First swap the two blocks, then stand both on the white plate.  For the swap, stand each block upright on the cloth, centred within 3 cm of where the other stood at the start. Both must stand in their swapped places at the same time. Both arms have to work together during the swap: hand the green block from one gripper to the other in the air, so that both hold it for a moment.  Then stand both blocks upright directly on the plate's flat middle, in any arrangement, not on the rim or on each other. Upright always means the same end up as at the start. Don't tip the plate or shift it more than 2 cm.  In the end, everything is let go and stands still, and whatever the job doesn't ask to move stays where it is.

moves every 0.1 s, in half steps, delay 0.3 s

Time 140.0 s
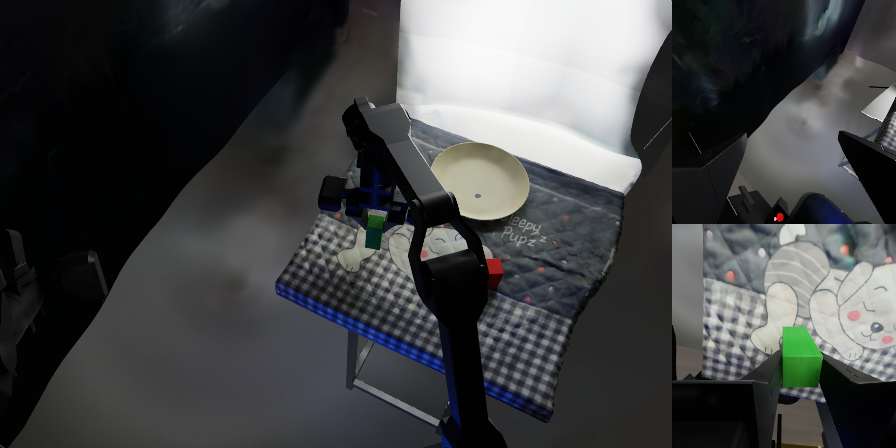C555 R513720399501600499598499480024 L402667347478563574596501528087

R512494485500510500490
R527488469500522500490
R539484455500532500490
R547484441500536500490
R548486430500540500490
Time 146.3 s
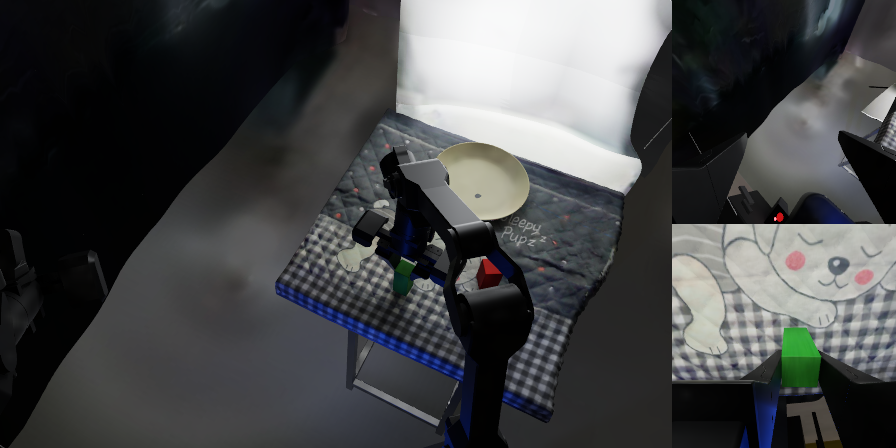C555 R526728382501600500585499447024 L402667347478563574596501528087

hold
hold
hold
R509496482498510501490
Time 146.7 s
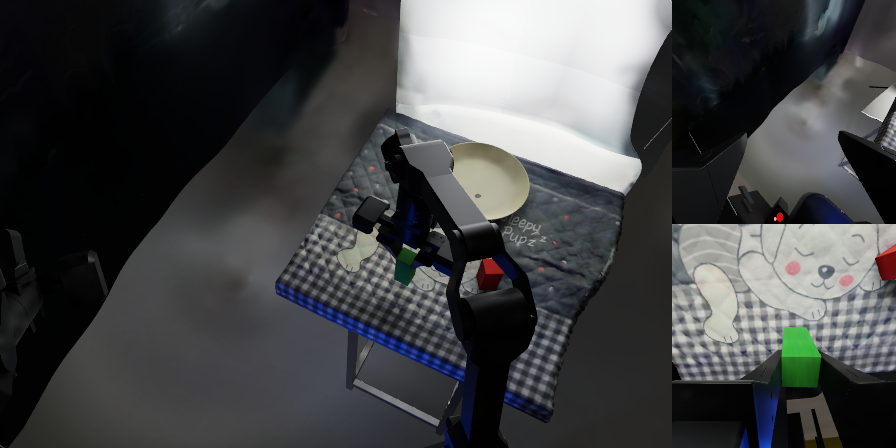C555 R526720382501600500585499447024 L402667347478563574596501528087

R529488443498530501490
R543486411500544500490
R534490421500538500490
R516498461500520500490
R504498492
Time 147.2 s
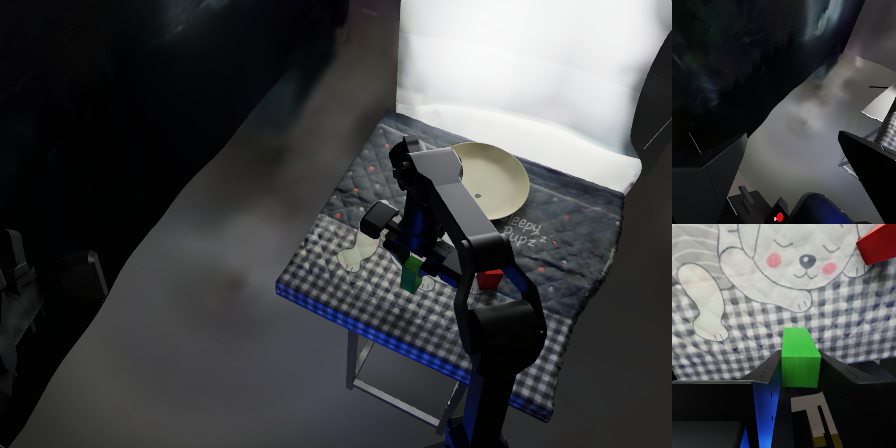C555 R529719378501600499581498441024 L402667347478563574596501528087

hold
hold
hold
L502502506
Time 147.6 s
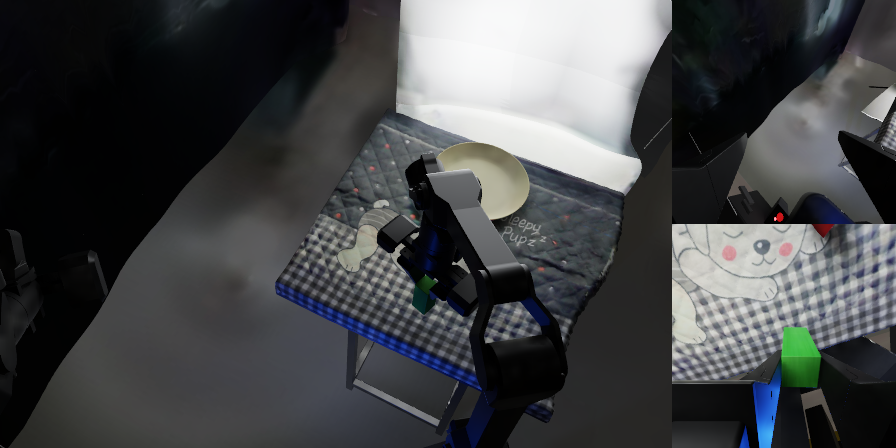C555 R534717368501600499569498427024 L402667347478563574596501528087

L511504519502504499500
L522510539503510501500
L537516557505516502500
L553524573507520502500
L569530584509524501500
L588536590511528501500
L607544590511532501500
